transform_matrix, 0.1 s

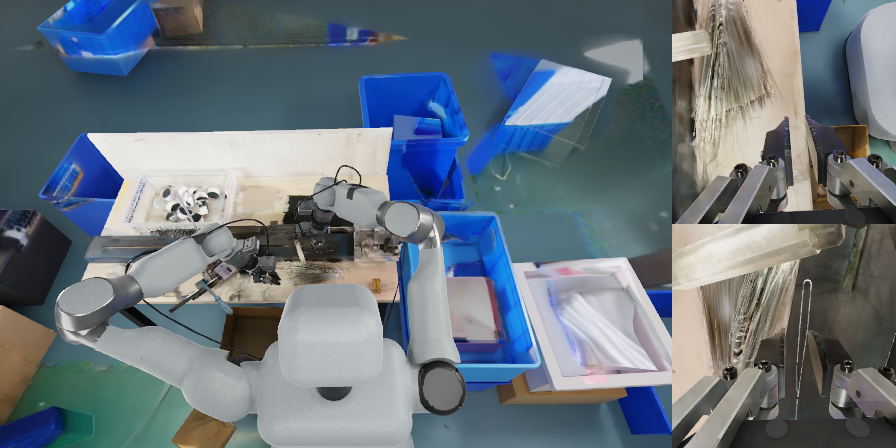R 540 91 85, -7 20 -98, 98 18 -3, 21. L 390 202 123, 0 -44 -90, -100 0 0, 12. Camera -157 -23 1263, 56 2 -83, 0 -100 -3
right matrix: -0.168 0.983 -0.068 0.540 0.963 0.178 0.202 0.091 0.211 -0.032 -0.977 0.085; gripper: 0.021
left matrix: 0.001 -1.000 -0.002 0.390 -0.899 0.000 -0.437 0.202 0.437 0.002 -0.899 0.123; gripper: 0.012

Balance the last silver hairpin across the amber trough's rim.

right matrix: -0.166 0.984 -0.064 0.547 0.963 0.176 0.204 0.088 0.212 -0.028 -0.977 0.062; gripper: 0.019
left matrix: 0.000 -1.000 -0.002 0.390 -0.900 0.001 -0.437 0.202 0.437 0.002 -0.900 0.122; gripper: 0.011
